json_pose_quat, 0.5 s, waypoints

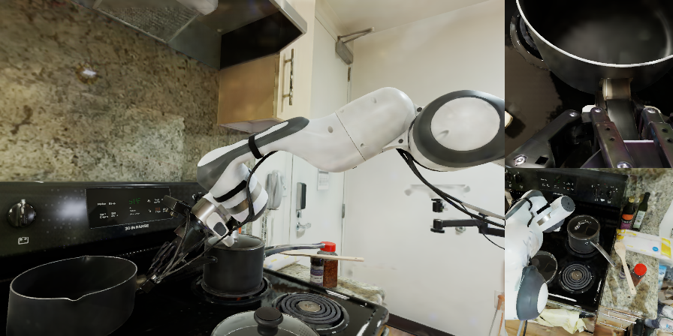R 805 95 64, 38 58 -72, 83 -56 -1, 27. Camera 348 500 317, 46 -89 2, -89 -46 5
{"arm": {"position": [0.805, 0.095, 0.064], "rotation": [0.181, -0.820, -0.434, -0.327], "gripper": 0.027}}

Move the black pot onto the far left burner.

{"arm": {"position": [0.810, 0.152, 0.082], "rotation": [0.220, -0.742, -0.563, -0.290], "gripper": 0.000}}
